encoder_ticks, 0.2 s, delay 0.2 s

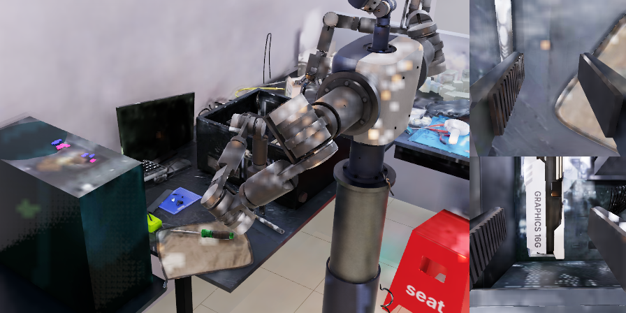R joints -22 24 25 -94 101 85 -61, 442 -417 263, 3 38 -93, 100 -5 1, 61. L joints 43 89 -21 -88 137 -102 -65, 327 95 66, 4 -2 -100, 14 99 -2, 43. Camera -625 1514 1222, 52 -71 -48, -81 -59 0
1798,2325,2336,981,3193,3011,1349,61,2541,3065,1808,1043,3608,889,1307,43

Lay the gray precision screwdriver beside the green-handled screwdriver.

1792,2322,2335,982,3195,3006,1345,63,2605,3172,1770,1066,3693,803,1331,44
